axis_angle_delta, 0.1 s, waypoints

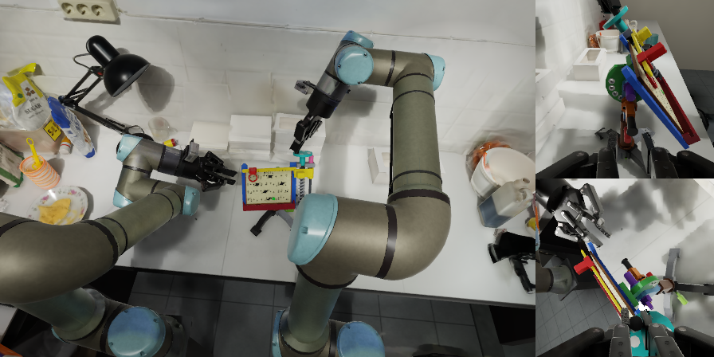R 492 -100 354, -38 40 -83, 71 -45 -54, 14. L 444 93 241, 9 -86 -50, -100 -10 -1, 27. Camera -96 -38 1053, 56 2 -83, 6 -100 2

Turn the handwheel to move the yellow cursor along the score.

right position: 0.2 0.1 -0.2; rotation: -0.54 -0.17 -0.83 0.2; gripper: 0.0
left position: 0.0 0.0 -0.1; rotation: 0.65 -0.76 0.08 0.3; gripper: 2.7
